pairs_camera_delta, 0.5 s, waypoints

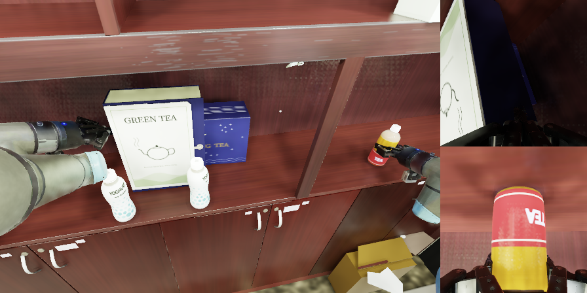R 678 -5 946, -6 -34 94, -100 4 -5, 59. L -340 -51 718, 48 -15 87, -73 -62 29, 1. Camera 688, 1 -77 -64

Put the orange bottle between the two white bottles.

R: position x=-24 y=-4 z=-29 rotation rx=-0.4 ry=+0.4 rz=+0.6 grip=-24 | L: position x=+0 y=+0 z=+0 rotation rx=-0.1 ry=+0.0 rz=-0.1 grip=-1
